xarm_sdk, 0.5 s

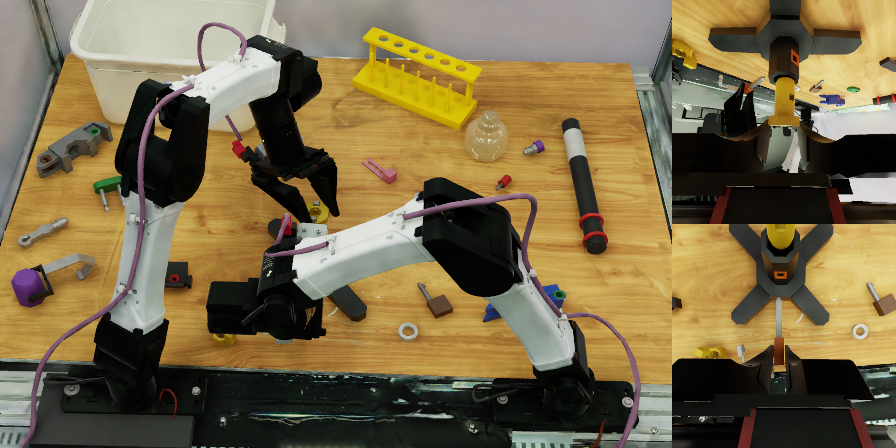R 113 70 57, 71 -7 -70, -9 -100 2, 14. L 238 51 146, -39 -29 -88, 65 -76 -4, 40. Camera -668 0 1199, 64 2 -77, 3 -100 0
right.set_servo_cartesian([113.4, 70.4, 57.1, 178.4, -45.7, -3.8])
right.set_gripper_position(132)
left.set_servo_cartesian([237.7, 50.8, 145.7, -177.6, 28.8, 41.9])
left.set_gripper_position(380)

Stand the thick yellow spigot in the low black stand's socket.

right.set_gripper_position(0)
left.set_servo_cartesian([235.5, 52.8, 146.9, -176.9, 28.8, 42.2])
left.set_gripper_position(0)
